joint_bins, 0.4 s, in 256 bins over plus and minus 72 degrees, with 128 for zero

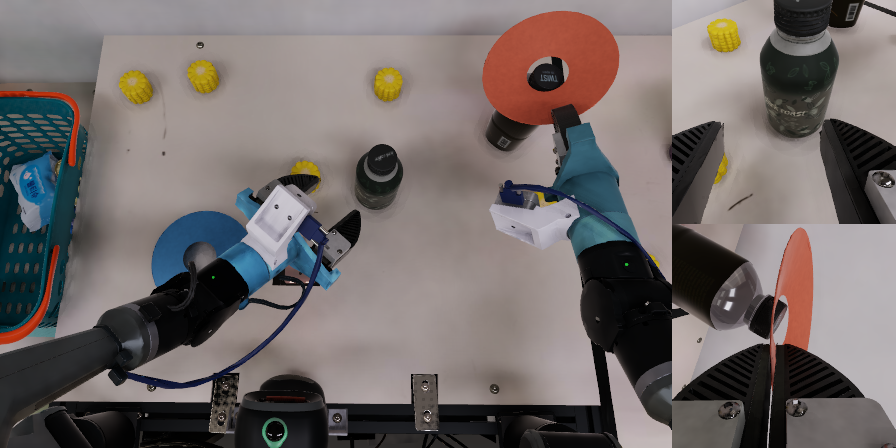R joints -3 70 -27 -2 -21 -114, 384 -293 335, 95 -2 -30, 28 44 85, 2. L joints -46 97 -33 -3 -31 2, 314 -15 228, 65 -60 -46, -68 -73 -1, 61. Camera 110 -29 841, 27 1 -96, 1 -100 -1

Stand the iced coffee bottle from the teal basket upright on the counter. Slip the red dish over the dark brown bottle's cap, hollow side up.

127 129 129 128 125 138 0 139 108 119 148 192 104 118
